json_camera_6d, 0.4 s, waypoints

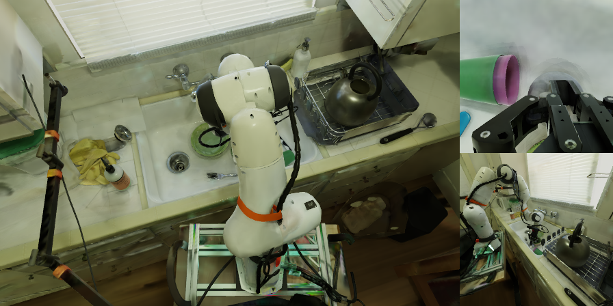R 132 38 1273, 39 81 44, -80 53 -27, 16. Camera 1075, 0 -45 -89
{"arm": {"position": [0.132, 0.038, 1.273], "rotation": [0.452, 0.252, -0.855, -0.802, 0.534, -0.267], "gripper": 0.016}}

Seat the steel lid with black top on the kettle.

{"arm": {"position": [0.176, -0.096, 1.184], "rotation": [0.687, 0.025, -0.727, -0.461, 0.788, -0.408], "gripper": 0.000}}
